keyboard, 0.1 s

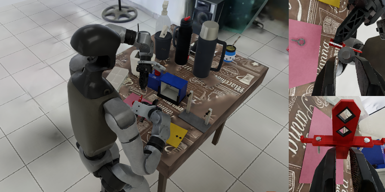R -14 786 725, -45 37 82, 41 -73 55, 14. L -3 720 770, -9 72 -69, -32 -67 -67, 21. Camera 864, 0 71 70, 100 0 0

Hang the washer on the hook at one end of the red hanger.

R> x14 L> f1 s2 x4
